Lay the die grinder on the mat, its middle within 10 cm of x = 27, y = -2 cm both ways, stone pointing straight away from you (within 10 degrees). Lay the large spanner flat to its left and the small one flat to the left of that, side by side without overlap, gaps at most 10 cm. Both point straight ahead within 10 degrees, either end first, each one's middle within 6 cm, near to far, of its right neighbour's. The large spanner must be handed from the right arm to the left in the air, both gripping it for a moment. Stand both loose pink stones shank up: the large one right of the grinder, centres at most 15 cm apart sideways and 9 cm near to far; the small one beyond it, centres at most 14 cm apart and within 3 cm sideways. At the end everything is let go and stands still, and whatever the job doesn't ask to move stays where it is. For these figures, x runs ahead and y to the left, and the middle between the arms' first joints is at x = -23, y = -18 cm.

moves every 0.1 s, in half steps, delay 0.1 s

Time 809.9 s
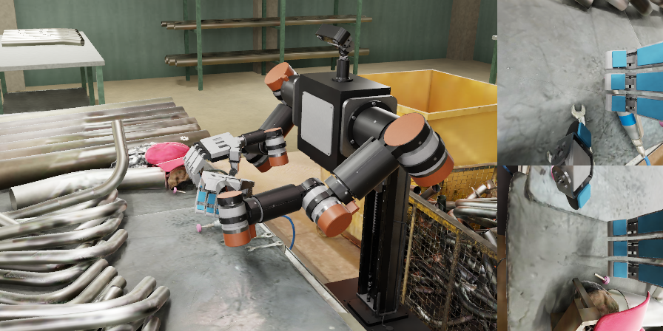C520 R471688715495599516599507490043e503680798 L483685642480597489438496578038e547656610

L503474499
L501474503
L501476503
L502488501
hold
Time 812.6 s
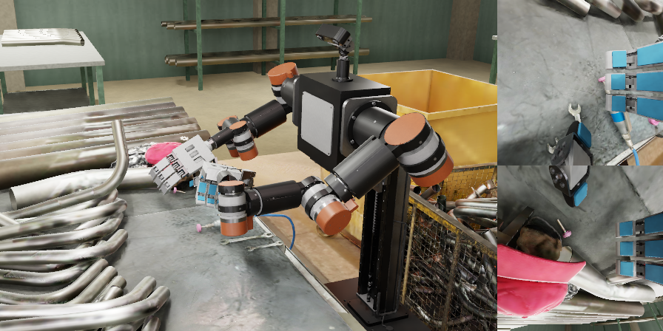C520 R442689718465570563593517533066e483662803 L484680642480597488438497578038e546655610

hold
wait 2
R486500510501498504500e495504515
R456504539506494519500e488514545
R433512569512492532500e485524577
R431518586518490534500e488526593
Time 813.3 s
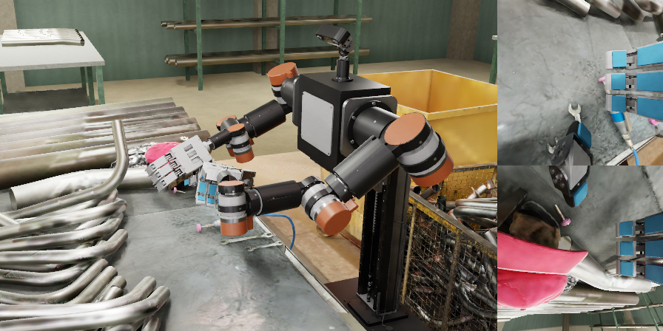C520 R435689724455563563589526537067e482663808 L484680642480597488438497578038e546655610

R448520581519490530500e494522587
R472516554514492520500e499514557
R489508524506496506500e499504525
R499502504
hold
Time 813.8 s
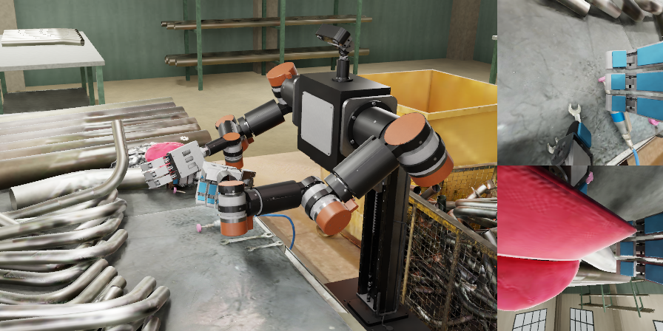C520 R426692737441547566580537546067e481667824 L484680642480597488438497578038e546655610

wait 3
R498508506
R497516509
R498514506
R499508502
R503506492500494500500
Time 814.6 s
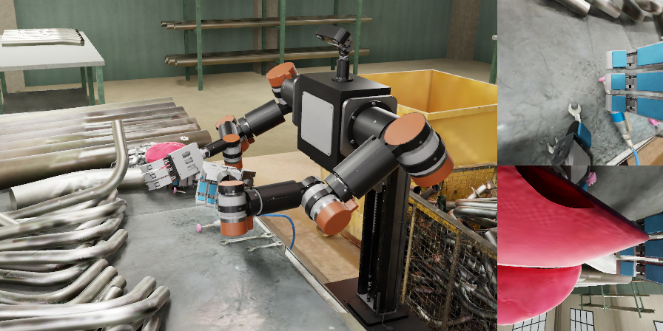C520 R426695738441547566580537546067e481668825 L484680642480597488438497578038e546655610

R504506484499486497500
R503504480498482495500
R504502478496482494500
R504502484497488497500
R505502485498490495500
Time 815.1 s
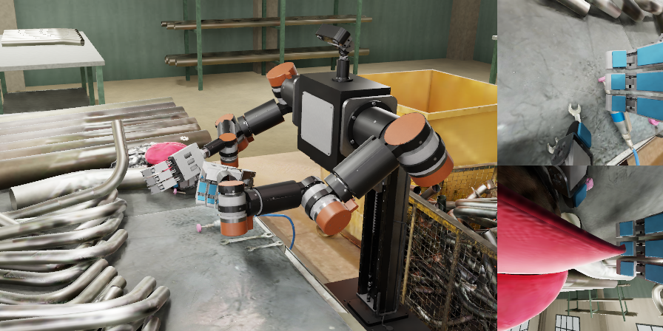C520 R427696733434550555574536556067e480667829 L484680642480597488438497578038e546655610

R508502477496488492500
R509500476496486492500
R507502481498490495500
R508502484498492495488
R512504479496488492487
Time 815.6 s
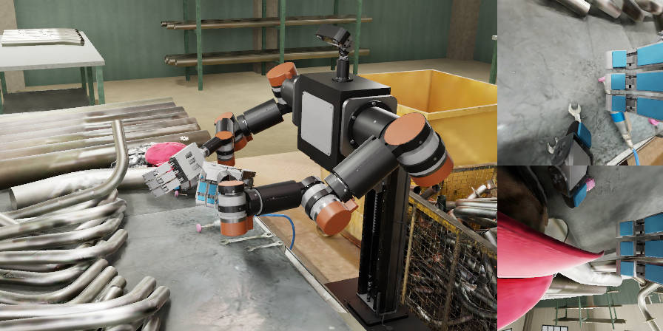C520 R429696727432556547570533563063e479666830 L484680642480597488438497578038e546655610

R513504477496488492500
R512502479496490492500
R512502479496490492491
R514504479496490492490
R514504479496490492500
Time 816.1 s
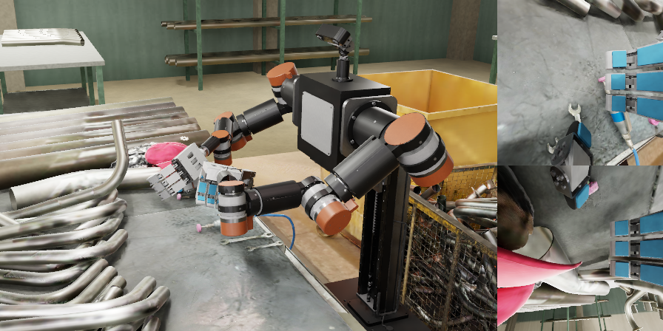C520 R433697721431562538566531569046e479665829 L484680642480597488438497578038e546655610

R514504479498492493500
R516504480498492493493
R516504478497490490493
R516504478497492490500
R512502483498494495500
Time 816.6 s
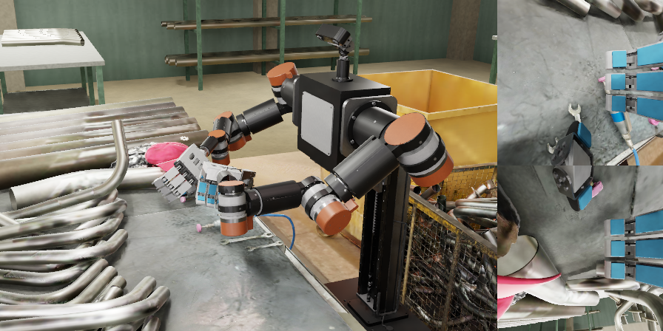C520 R438698715434569530562527574034e478664828 L484680642480597488438497578038e546655610

R512502483498492495500
R516502480498492493500
R513502481498494493500
R512502483498494493500
R512500485498494493500
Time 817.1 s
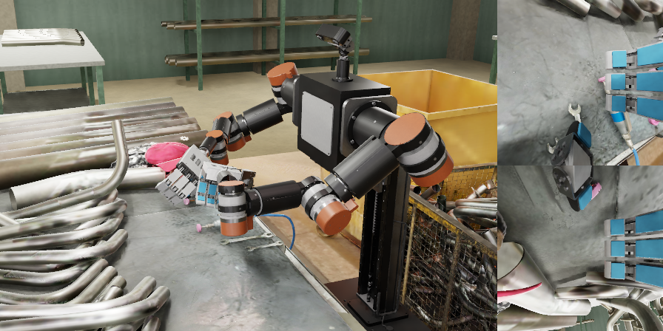C520 R441699710437574524558525577034e478663826 L484680642480597488438497578038e546655610

R506494494
R500486500
R504482495500504500500
R508480488498508499500
R510486484497508497500
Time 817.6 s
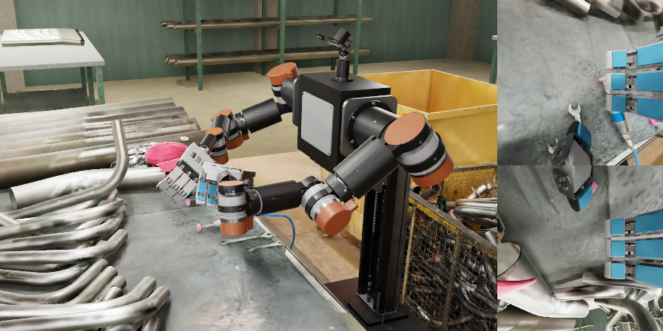C520 R442696709438575524559524577034e477661824 L484680642480597488438497578038e546655610

R510494484495506496500
R509496486497506497500e515524482
R508498488497508497500
R513500488496506494500
R508500490497504497500
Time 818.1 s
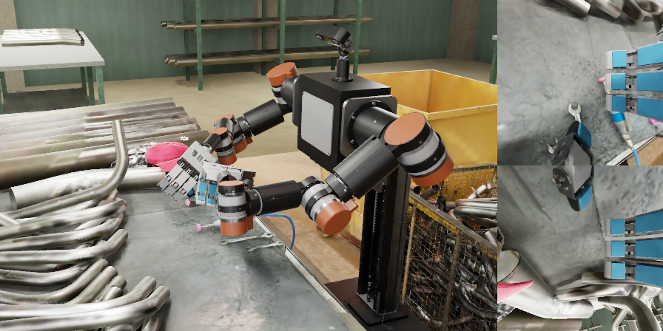C520 R445694705442578526565525571034e480665819 L484680642480597488438497578038e546655610

R505498493
R504498495499504497500
R504498495
R506498494498504499500
R505498493
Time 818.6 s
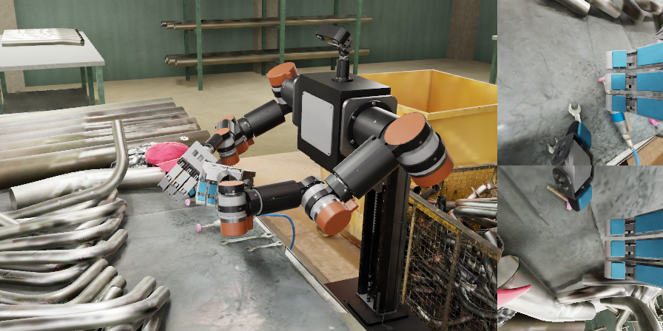C520 R446694703445579526568525569034e481666817 L484680642480597488438497578038e546655610

R505498493499502497500
R503498497
R503498497500504500500
R503498497
R504498495499502497500
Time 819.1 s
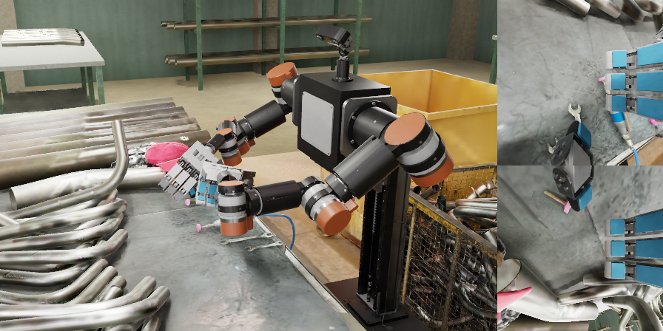C520 R447693702446580528571525566034e482667815 L484680642480597488438497578038e546655610

R502498494
R501498496e509510493
R503498497498502499500e511512493
R506500496
R501500496500502500500
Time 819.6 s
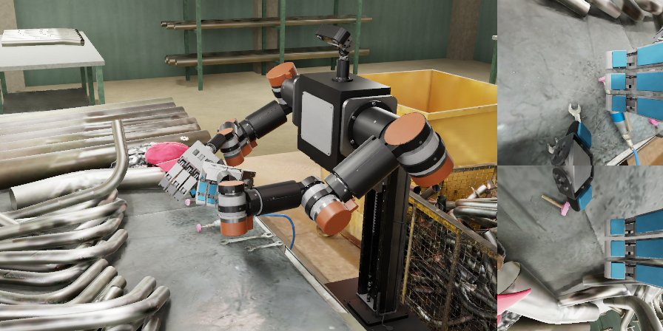C520 R448692701448581527572524565034e483668813 L484680642480597488438497578038e546655610

R501498496499504497500
R503498497
hold
hold
hold
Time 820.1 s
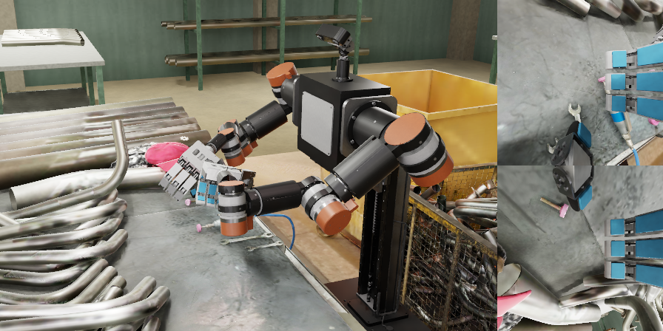C520 R448692700449582528573524563034e484669811 L484680642480597488438497578038e546655610

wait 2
R497502501502504501500e504502495
R487504508504516501500e510506484
R475506517504528501500e516508472
R472508526506536502500e522510463
R475508535508542503500e526510458
R483504541506544502500e528510457
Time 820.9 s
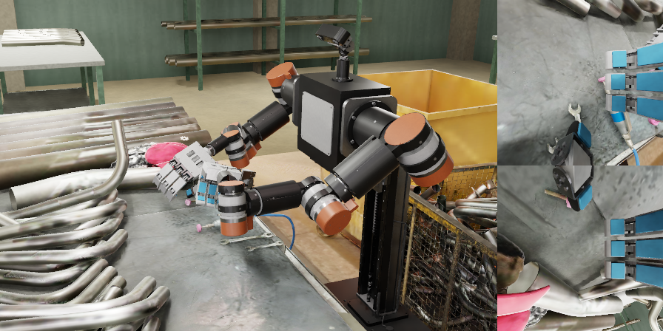C520 R441694707458579546588523541034e488670805 L484680642480597488438497578038e546655610

R492502540506540502500e529508461
R499502533504530499500e523506470
R503500520503518499500e514504484
R502500507500506500500e505502493
hold
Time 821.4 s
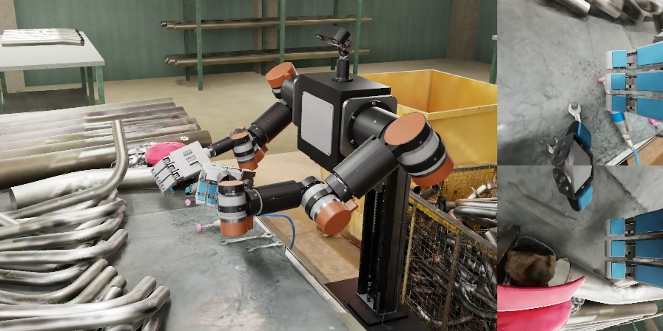C520 R440694714470577556595523520034e493672798 L484680642480597488438497578038e546655610

hold
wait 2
R500512500
R500524500
R499522502
R501512498
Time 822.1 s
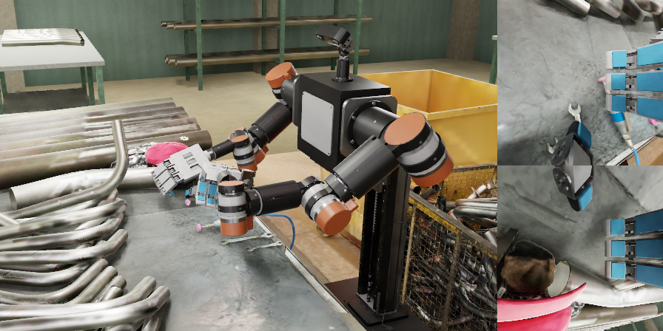C520 R440698714470577556595523520034e494672798 L484680642480597488438497578038e546655610

R503506492
R504502489509496503500
R503498486518492504500e490474481
R502496477514492503500e492472476
R499494474511494504500
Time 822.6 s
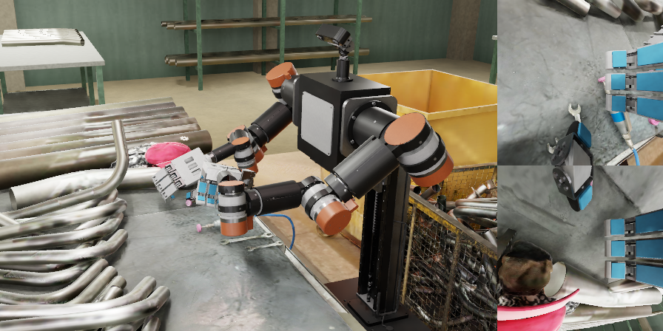C520 R441698711467572561594522525034e494670795 L484680642480597488438497578038e546655610

R503498474509496503500
R503498480506496502500
R502498482511494504500
R502498482515492505500
R503498486508494503500
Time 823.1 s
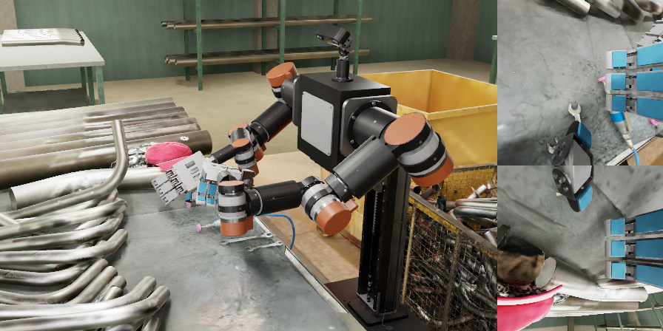C520 R441698705460563567591523534034e495665789 L484680642480597488438497578038e546655610

R501500490506498502500e495480490
R502502488506498502500e497478484
R503500486
R507502487
R507502492
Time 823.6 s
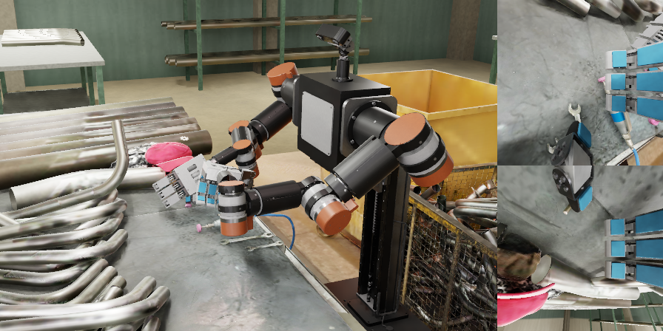C520 R442698702458560568590523536034e495663786 L484680642480597488438497578038e546655610

R508500494494498498500
R512500496491498497500
R509502499492498497500
R506500500491498495500
R506496502489498494500
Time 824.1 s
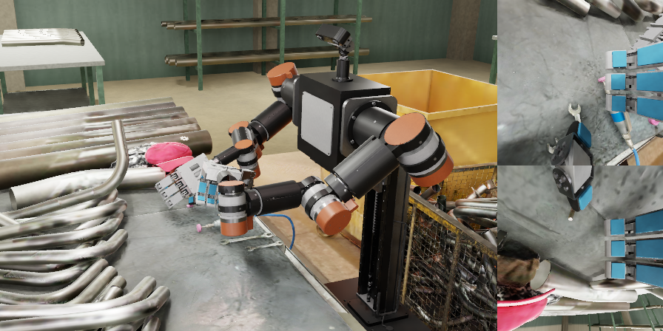C520 R445698701459566563591522536034e495664788 L484680642480597488438497578038e546655610

R505496504489498496500
R506498502491498497500
R504500501492498497500
R504498501492498497500
R504498501492498497500
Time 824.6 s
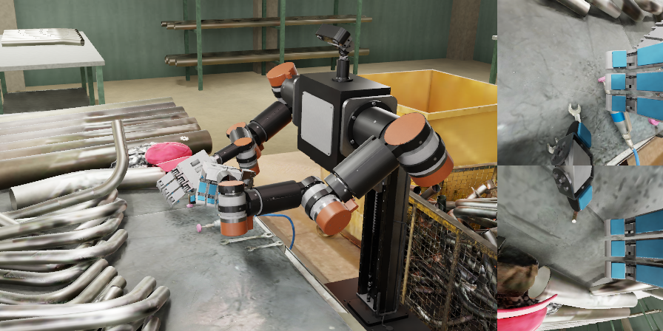C520 R446697701460572556591523536034e493666792 L484680642480597488438497578038e546655610

R508492501481496493500
R513488500471492487500
R505494504484496492500
R499500504
hold
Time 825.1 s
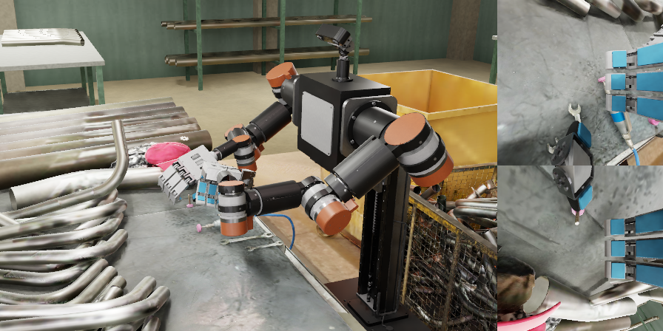C520 R448696701463582543591522536034e490670801 L484680642480597488438497578038e546655610

hold
hold
R497504509495490496500
R491508520489480490500
R486512527489480490500
R486512527489480490500
